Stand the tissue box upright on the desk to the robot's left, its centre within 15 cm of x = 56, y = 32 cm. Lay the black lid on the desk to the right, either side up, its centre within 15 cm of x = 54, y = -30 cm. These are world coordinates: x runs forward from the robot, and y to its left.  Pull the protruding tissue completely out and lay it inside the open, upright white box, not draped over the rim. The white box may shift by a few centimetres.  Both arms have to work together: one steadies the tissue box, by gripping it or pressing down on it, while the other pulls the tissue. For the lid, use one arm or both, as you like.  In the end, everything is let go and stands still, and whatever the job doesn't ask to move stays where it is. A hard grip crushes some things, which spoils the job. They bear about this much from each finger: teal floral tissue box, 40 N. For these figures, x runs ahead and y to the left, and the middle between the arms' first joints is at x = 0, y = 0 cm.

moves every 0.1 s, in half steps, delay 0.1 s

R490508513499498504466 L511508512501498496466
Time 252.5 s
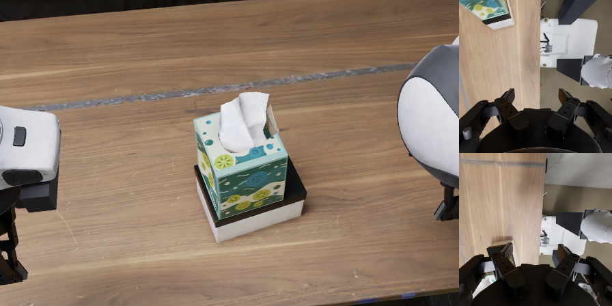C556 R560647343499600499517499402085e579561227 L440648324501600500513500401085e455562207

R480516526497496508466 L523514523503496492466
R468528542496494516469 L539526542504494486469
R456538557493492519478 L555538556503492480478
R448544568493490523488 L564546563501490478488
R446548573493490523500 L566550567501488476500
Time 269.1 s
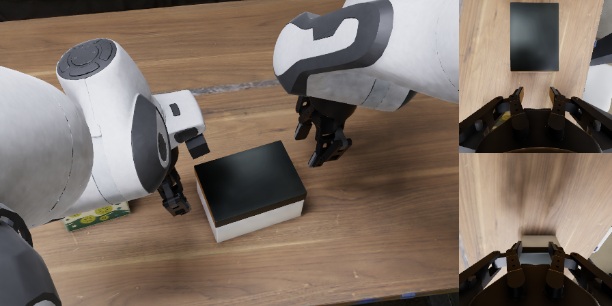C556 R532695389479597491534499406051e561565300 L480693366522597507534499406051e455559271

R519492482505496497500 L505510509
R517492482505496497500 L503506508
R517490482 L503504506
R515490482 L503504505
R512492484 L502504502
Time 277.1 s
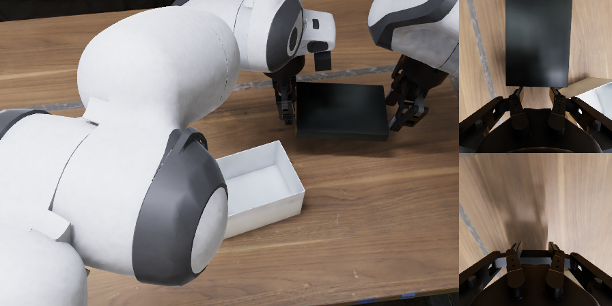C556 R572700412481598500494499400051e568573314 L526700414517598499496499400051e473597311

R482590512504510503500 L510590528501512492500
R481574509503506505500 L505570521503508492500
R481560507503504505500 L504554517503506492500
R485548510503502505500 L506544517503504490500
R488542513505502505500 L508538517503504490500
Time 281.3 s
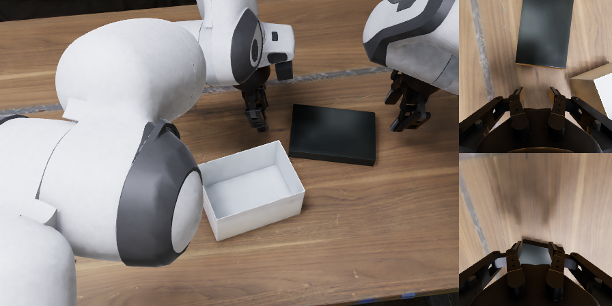C556 R573702416485599509508510401051e569574315 L514709418524597499501499400051e467601314

R437428441521456481500 L443448456493472493500
R426444437519458482500 L446450454493472493500
R418462434519460482500 L446450454491472493500
R416472434518460484500 L446450454491472493500
R416478436518462484500 L445450456491472493500
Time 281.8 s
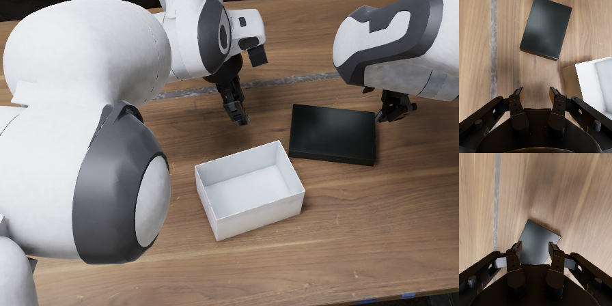C556 R560691411492598518533520408051e566566303 L504700414529596500516495401051e461590309

R416478438516464486500 L445450456493472493500
R415478440516464486500 L448450455493472493500
R415476442516466486500 L448450455493472493500
R413476442518468486500 L447450457493472493500
R413478442518468488500 L447452457493472493500
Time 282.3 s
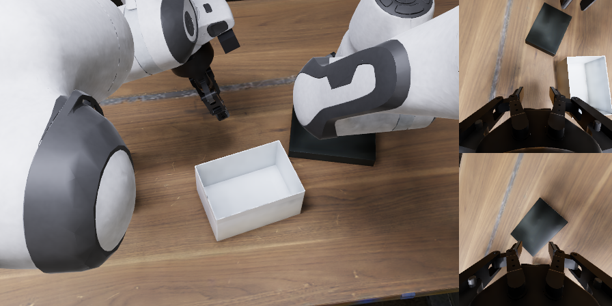C556 R544689405496596527556524421051e562563297 L493691411533594502531491405051e456581303

R415478442518468488500 L447452459491472495500
R417478444518470488500 L447452457491472495500
R420478447518470488500 L449450457491474493500
R418478447518470488500 L450450455489474492500
R418480447515470490500 L450450453489474492500
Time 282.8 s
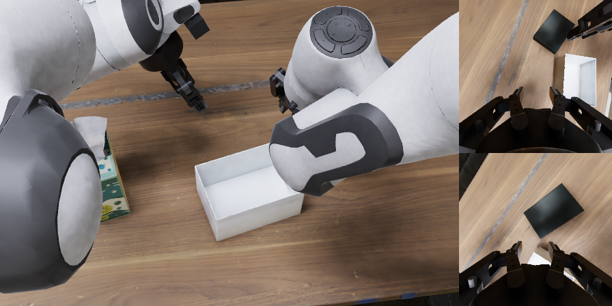C556 R526687399498593537574526438051e559561292 L483682407536593506546487412051e452574296

R418480447515470490500 L450452453489474492500
R418480449515468490500 L450454453489474490500
R420480451517468490500 L448456453489474490500
R420480453517470490500 L446460452489474490500
R419480457517470490500 L444462452489474492500
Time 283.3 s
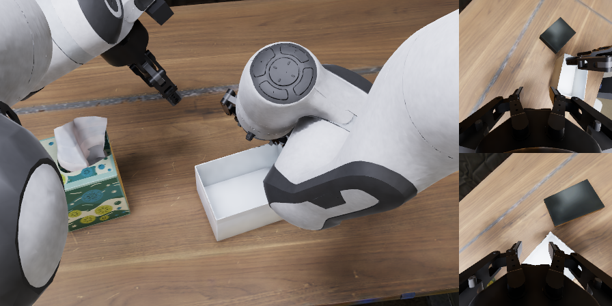C556 R508685391496589545587525458051e556561289 L473674404540591509558482421051e449568289

R418478463518470488500 L444468452489474492500
R418478467518470488500 L444470452489474490500
R417478469518470488500 L444474452489474490500
R419480471518472486500 L442476452489474490500
R421484473518472484500 L442480452489474490500
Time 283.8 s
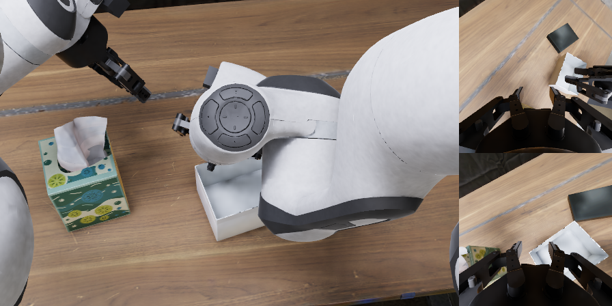C556 R491682384490584553595523480051e553561287 L460668399542590512569477432051e447564283

R419486475518472484500 L442482452489474490500
R417488475520472485500 L442484452489474490500
R416490477520472485500 L444484454489474490500
R414490476520472485500 L444484454489474490500
R414490478520472485500 L445484456489474490500
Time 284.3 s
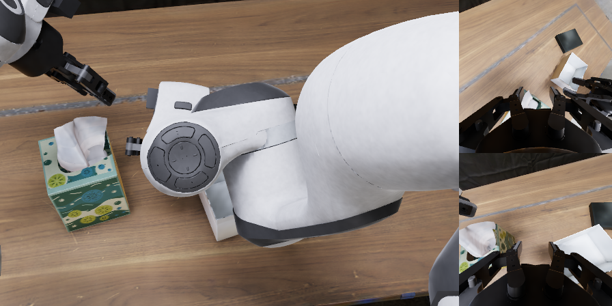C556 R476679378486580558598517500051e549561285 L449665394543589516577472443051e444562278

R414490478520472485500 L447490457489474490500
R422490481520474487500 L455496460489476490500
R441492490516480488500 L470500466491480491500
R450492493515484490500 L482504471493484491500
R460492499514486490500 L489508474493486493500
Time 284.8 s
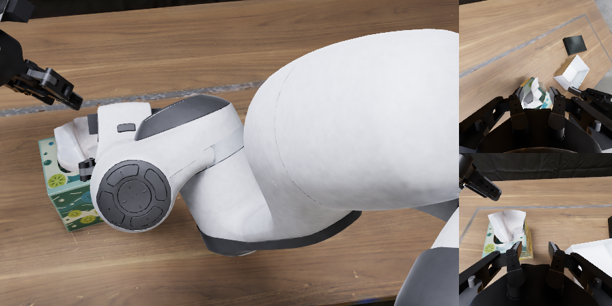C556 R459678372480575563597509521051e544563284 L436664390545587520584467457051e442560274

R466492499514486490500 L493508477493488493500
R470492498513488492500 L494508481495488495500
R476492499511488491500 L496506483495490495500
R486494502509492493500 L498504486497492495500
R489494505509494493500 L502506488496492497500
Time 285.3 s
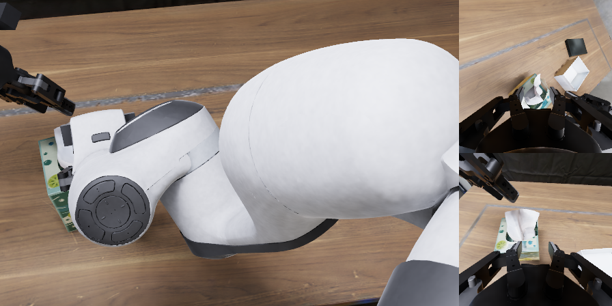C556 R452677370477573564596505529051e541564284 L434666388546586520585463463051e442560273

R489494505509494493500 L504508488496492497500
R488492502509494493500 L503512490496492497500
R484492500509492493500 L503514490496492497500
R488492502509494493500 L503514492496492497500
R494494503509496495500 L501512494498494498500
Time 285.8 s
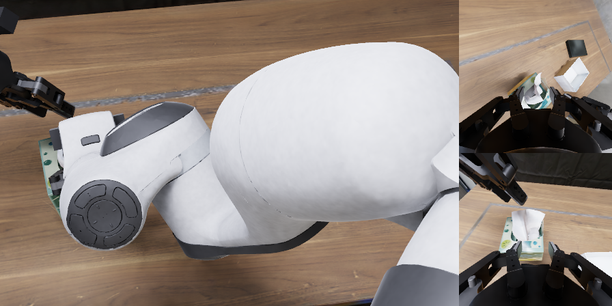C556 R449677369476573564595503532051e540565284 L434667387546586521586462466051e442560273

R499494506509498495500 L501508494
R503496506506498497500 L501506496
R503496506506500497500 L503506496
R503494506506500497500 L503506496
R503496506 L503504496
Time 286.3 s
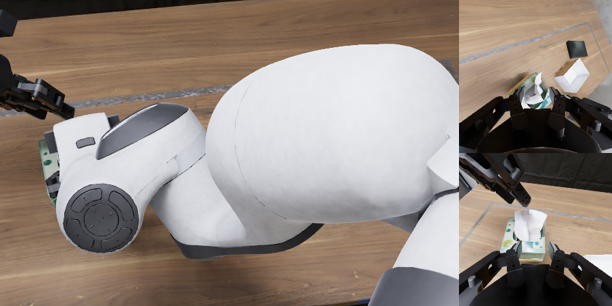C556 R449677369476572565594501534051e539565284 L433668387547586521586461468051e441560273

R501496504 L503502496
hold
hold
hold
hold
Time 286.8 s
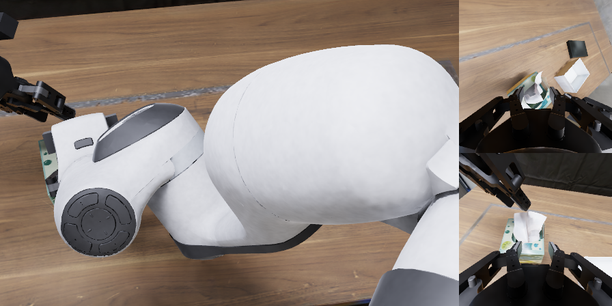C556 R449676370476571567594499534051e539565284 L434668386547586521586461468051e441560273

hold
hold
R499510506500500500460 L506512503500500502493
R496522512500498500460 L511524508500498502493
R496534514500498500460 L519540511498498500495
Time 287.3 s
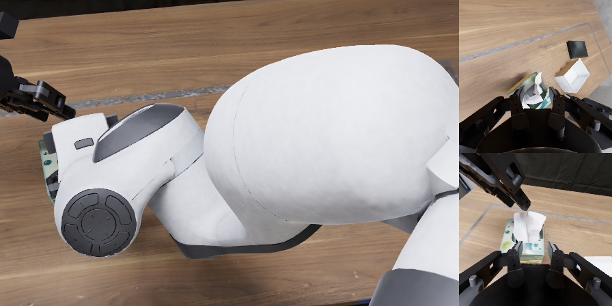C556 R449676370476570567594499534043e539565284 L434668386546586522587461469046e441560273

R494542513498498500461 L524548513
R494542511498498502470 L522550515
R493536507496498501480 L518550519
R494528503496498501489 L516544518
R492522499 L514538518
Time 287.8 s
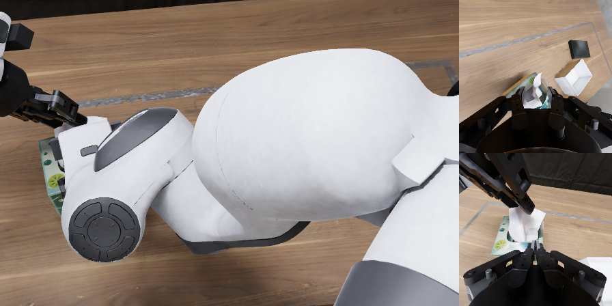C556 R449682372477570568594498533002e536567286 L437674387546586522587460471044e442561275

R492518497 L512532518
R494514497 L508526515
R494516497 L508524515
R496518497 L510526515
R497522495 L512528518
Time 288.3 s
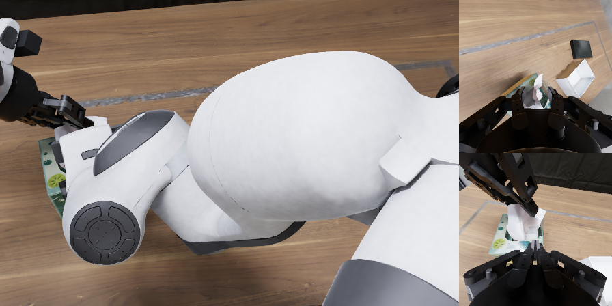C556 R449684372477570568594498533001e535568287 L439678388546586522587460472044e441562278

R497522495 L510526515
R497520495 L506522515
R497518495 L504518513
R497518495 L502514512504504503500
R497518495 L502514512504504503500
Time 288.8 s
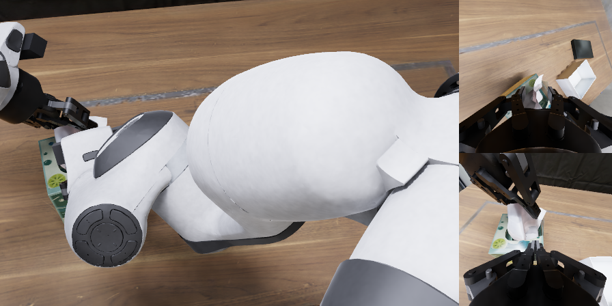C556 R449684372477570568594499533001e535568287 L440679388546586522587460472044e442563279

R497518495 L502514512504506503500
R497518495 L503512508
R497518495 L501510508
R497518495 L497504508
R497518495 L495500507
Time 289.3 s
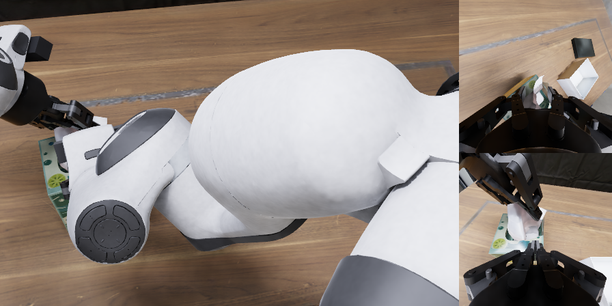C556 R449684372476570567594500534001e535568287 L441681389546586522587461470044e442563280

R497518495 L495496507
R497518495 L497496506
R497518495
R497518495
R497518495 L505500497
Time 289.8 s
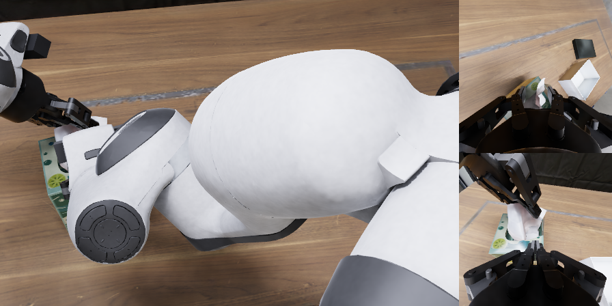C556 R449684372476570567594500534001e535568287 L440681390545586522587462469044e442564281

R497518495 L503500496
R497518495 L503500496
R497518495 L503500496
R497518495 L501498496
R497518495 L501498496
R497518495
R497518495
R497518495 L500498498498498498460
R497518495 L500498498498498500460
R497518495 L500498500500498500460
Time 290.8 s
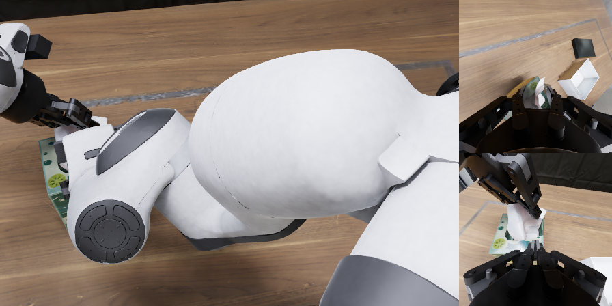C556 R449684372476570567594500534001e535568287 L440681390546586522587461469036e442564281

R497518495 L500498500500498500468
R497518495 L500498500500498500478
R497518495 L500498500500498500487
R497518495 L500498500500498500492
R497518495 L500498500500498500492
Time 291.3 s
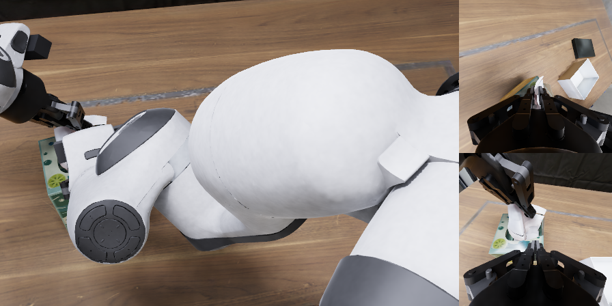C556 R449684372476570567594500534001e535568287 L440681390546586522587461469008e442564281

R497518495 L500498500500500500492
R497518495
R497518495
R497518495
R497518495
R497518495
R497518495
R497518495
R497518495
R497518495 L501482494
R497518495 L503464490
R497518495 L506442483
R499518496 L507424475
R499518494 L506412471
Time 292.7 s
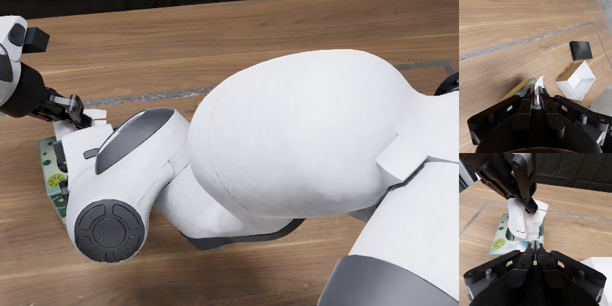C556 R449684372476570567594500534001e535568287 L441676390547585523587461469008e442562278

R501518494 L505408466
R501518494 L501406466
R501518494 L498408467
R501518494 L498410471
R501518494 L495410477
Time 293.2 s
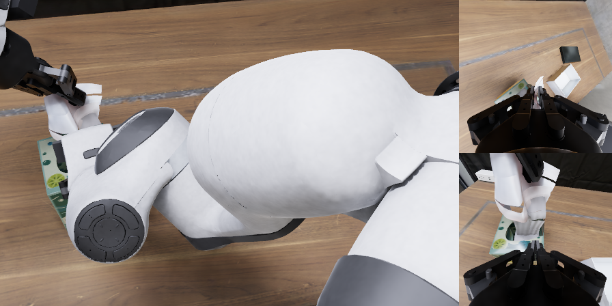C556 R449684372476570567594500534001e535568287 L443658388547585523587461469008e444558268

R501518494 L496410483
R501518494 L496412487
R501518494 L510438489495508507492
R501518494 L524462489493514509492
R501500492 L538486489492520513492
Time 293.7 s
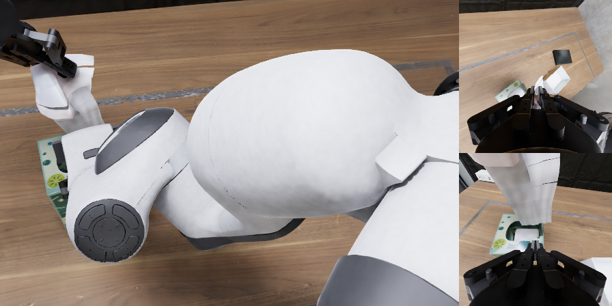C556 R449684372476570567594500534001e535568287 L444641386547586523586461468008e446556260

R501480490 L548498490490524513492
R512458485494504501499 L554506491492526515492
R525434481492508503499 L553510493492526515492
R554432477485516508499 L553512493492526515492
R584432475481524509499 L551514495492526515492
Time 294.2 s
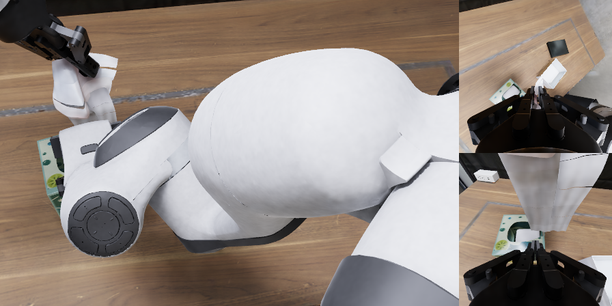C556 R448682372477572565595502531001e536568287 L453639384543589514584466457008e447556260

R610440475476530513499 L551514497492526515492
R623448470474532513499 L551516499492526515492
R626454467472532514499 L550518501492526515492
R624456462472532514499 L550520501492526515492
R620458460472532514499 L550522501492526515492
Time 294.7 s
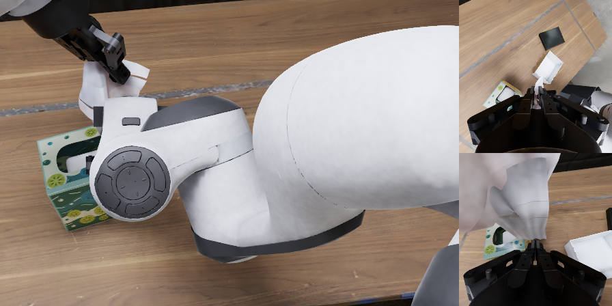C556 R463677371482579558598514510001e547562284 L464640381538592505578471445008e449556261

R619460460472532514499 L550524501492526515492
R619460458472532516499 L550526503492526515492
R619462458472532516499 L550528503492526515492
R619464458472532516499 L548530502492526515492
R621466458472530516499 L548530504492526515492
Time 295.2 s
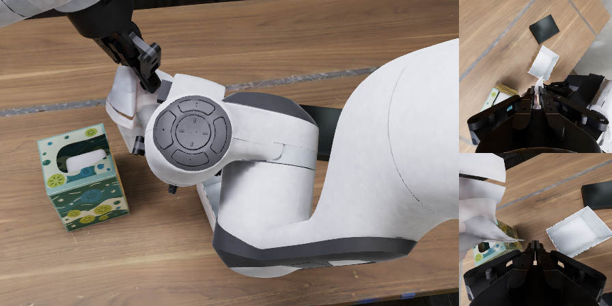C556 R480673369486587547596524484001e559557278 L474642380531595497571475434008e451557264

R621468456472530514499 L548532504492524515492
R619470454470530514499 L548534504492524515492
R618470449470530514499 L548534504492524515492
R614470447470530516499 L548534504492526515492
R609472444469530518499 L548534504494526515492
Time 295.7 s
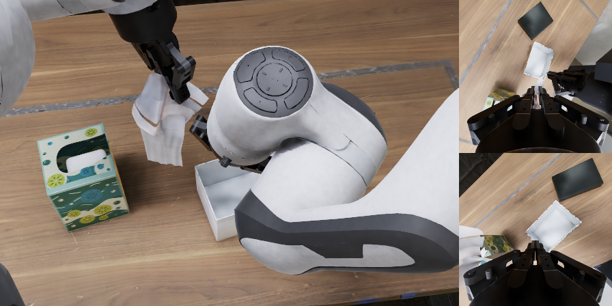C556 R499669368487592537586529459001e572554271 L483646378523597490563478425008e453558268

R605474442467528520499 L548534504494526515492
R603476441467528520499 L548534504494524515492
R601476441467528522499 L548534504492524515492
R597478442467528522499 L548534504492524515492
R595478442468528524499 L550536505492524515492
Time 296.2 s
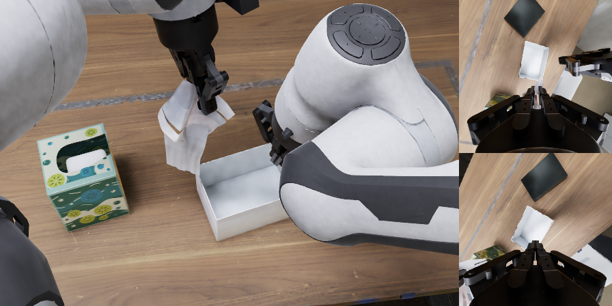C556 R518666366485596524571527435001e585555264 L492651377514598485553480417008e455560273

R593478442468526524499 L550536507494524515492
R589480441468526526499 L550536507494526515492
R587480441468526526499 L550536507494526515492
R583480441468526526499 L550534505494524515492
R580480442468526526499 L552534507494524515492
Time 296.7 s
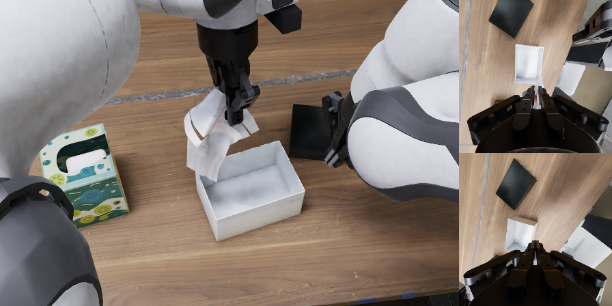C556 R537663363480597512551521416001e596557256 L502655375504598481541481411008e459562278

R576478444470526528499 L552534507494524515492
R574478447470526528499 L550534507494524513492
R565476452472524526499 L545532508494522513492
R544478458477516523499 L533528509494518511492
R532480460481514522499 L525524509495514509492
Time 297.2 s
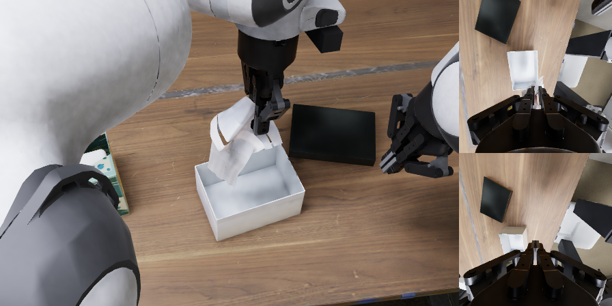C556 R555661359471596502530511405001e602560249 L511659374495598479530481407008e463566283

R519482462483510520499 L519522511495512507492
R515486464483508518499 L515520510497510508492
R511486465486508516499 L513518510497510508492
R505486466486506516499 L511516510497510508492
R496488467490502515499 L509514509497508506492
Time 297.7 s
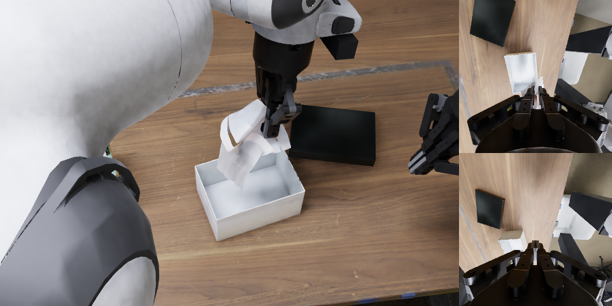C556 R563659358466594498520505402001e603561247 L514661374492597478527481406008e464568286

R492488469490502515499 L509516509497508506492
R492488469490502515499 L511516508497508506492
R494488469490502515499 L511518506497510506492
R498488469490502515499 L513518506497510506492
R494488469492500515499 L511518508497510506492
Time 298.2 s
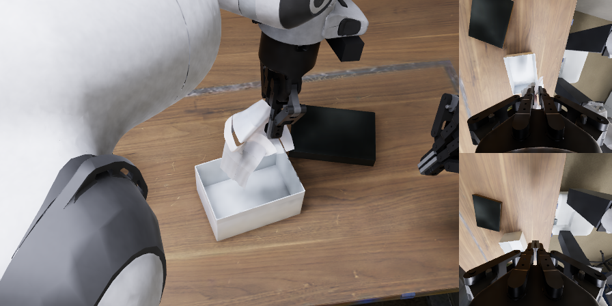C556 R566658357464593497515502401001e603561247 L515661374490597477525480405008e465569287

R488490470492498513499 L507516507497508506492
R482490471494496513499 L505514509499506504492
R478490471494496513499 L503512508499506504492
R477492473494496513499 L501512508499506504492
R477492473494496513499 L501512508499506504492
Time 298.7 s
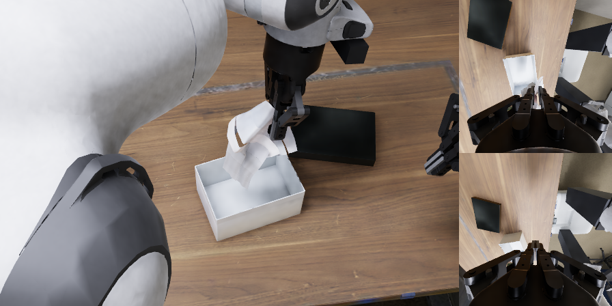C556 R568658357463593496513501401001e604561246 L516662374489597477524480405008e466569288

R481492477497494510499 L503512506497506504492
R486494482501494508499 L503510505
R489496488501496506499 L501506504
R491500493
R495504495
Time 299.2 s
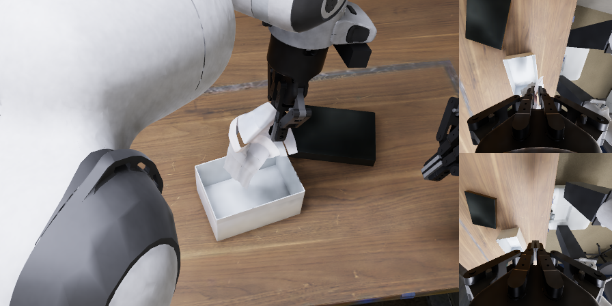C556 R566657354458591493514499401001e605562245 L517664375487596477522480405008e467571290

R496504499 L496496499
R498504502 L496496497
R499502504 L496498497
R501502504 L498498498
R503502505 L498498498
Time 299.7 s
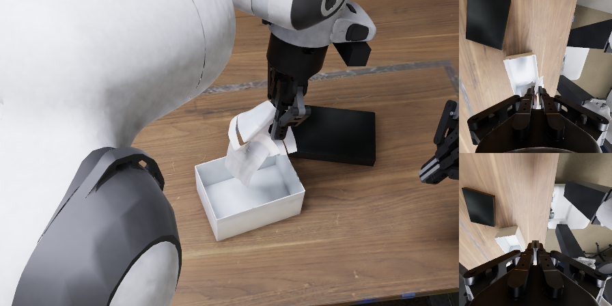C556 R565657353457590493515499401001e606562244 L517663375487596477522480404008e467571290

R503502505 L499498496
R503502505 L499498496
R503502505 L499498496
R501502504 L499498496
R501502504 L499498496
R501502504 L499516496
R501502504 L499534494
R502502502 L499562494
L501586496
L502602502
L503610506
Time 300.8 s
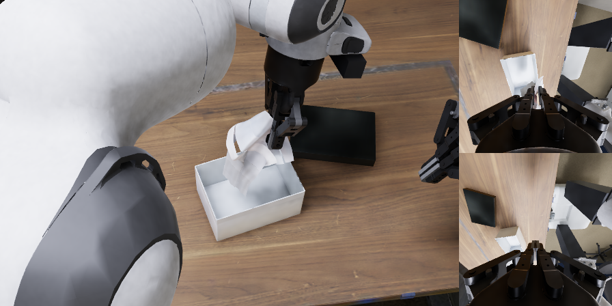C556 R565657353458590493515500401001e606562244 L516669374486596476522479405008e467572291

L502602512
L502594514
L500580516
L500572516
L494568515
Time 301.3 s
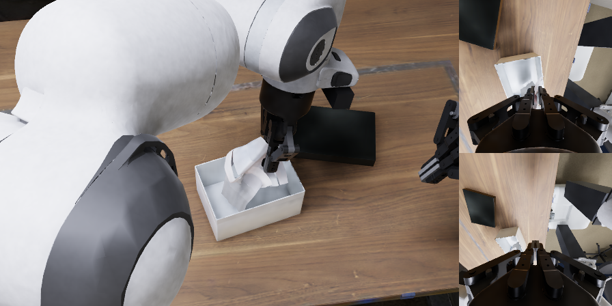C556 R565657353458590493515500401001e605562244 L515685374486596475521478405008e468576295

L490566515
L486566512
L485566510
L491568509
L497568510
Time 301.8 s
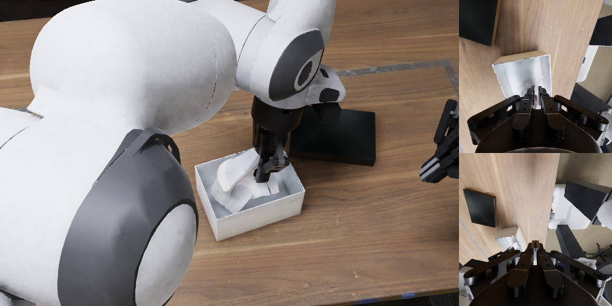C556 R565657354458590493515500401001e605562244 L512695376486596475522479405008e469579298

L503554508
L509550509
L513544512
L515540512
L516538512
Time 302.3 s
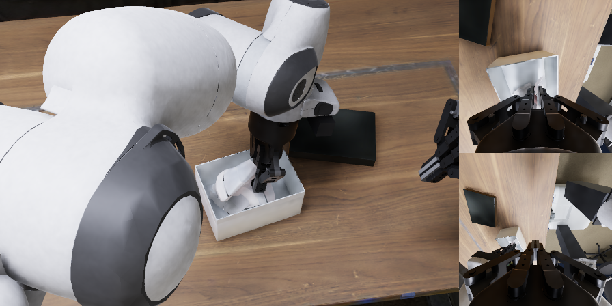C556 R565657354458590493515500401001e605562244 L511702376486596475522478405008e469581301

L514532514
L514530514
L516530516
L516532518
L517532521
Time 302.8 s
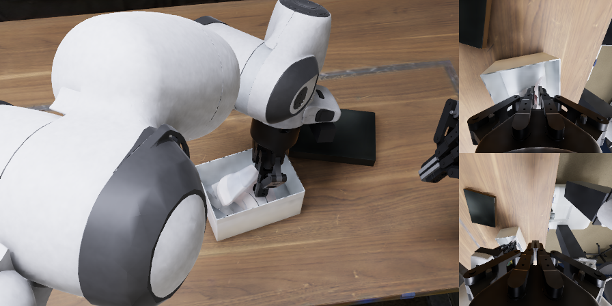C556 R565657354458590493515500401001e605562244 L512705375486596475521478405008e470583302

L515528520
L513524520
L514520518504496499492
L512518518506496499492
L510514514
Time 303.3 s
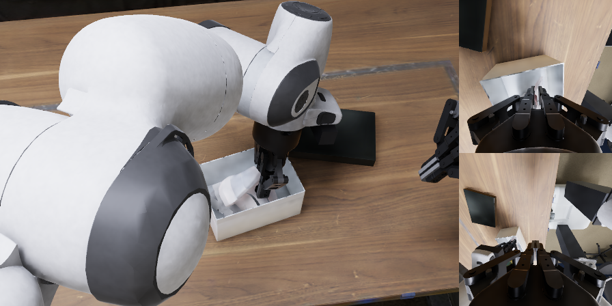C556 R565657354458590493515500401001e605562244 L513707376486596475520478405008e470584303

L507510509
L503506505
hold
hold
hold
